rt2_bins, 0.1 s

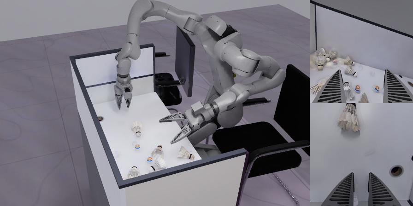R 459 -191 80, 0 -19 -98, 100 -1 0, 42. L 362 246 197, 94 -3 -33, 8 -95 31, 119. Camera 846 1424 1231, -28 -78 -56, -94 34 0

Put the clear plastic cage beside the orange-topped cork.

0 125 117 127 127 128 128 166 128 128 128 128 128 128 3
